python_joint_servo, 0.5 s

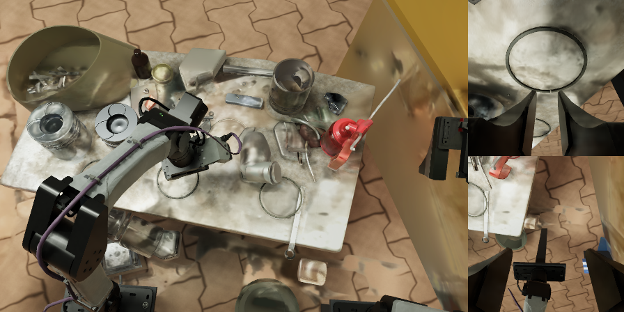R joints -10 86 109 -88 -6 -9, 274 -344 305, 44 3 -90, 2 -100 -3, 87. L joints -24 107 77 -56 5 49, 311 184 63, 3 -11 -99, -96 -29 0, 25. Camera 45 36 888, 36 1 -93, 7 -100 2
right.servo_j([-0.179, 1.498, 1.903, -1.532, -0.111, -0.163])
right.gripper.move(0.087)
left.servo_j([-0.419, 1.864, 1.352, -0.980, 0.086, 0.851])
left.gripper.move(0.025)

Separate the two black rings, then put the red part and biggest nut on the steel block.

left.servo_j([-0.536, 1.755, 1.217, -1.012, 0.018, 0.944])
left.gripper.move(0.024)
